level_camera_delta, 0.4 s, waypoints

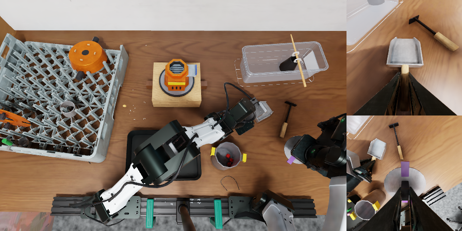R 381 617 103, 16 95 28, 79 5 -61, 14. L 294 771 265, 68 65 34, 45 -1 -89, 14. Camera 789, 0 94 33, 100 0 0

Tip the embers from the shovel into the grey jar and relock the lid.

R500500500500500500486 L501493505500500500486
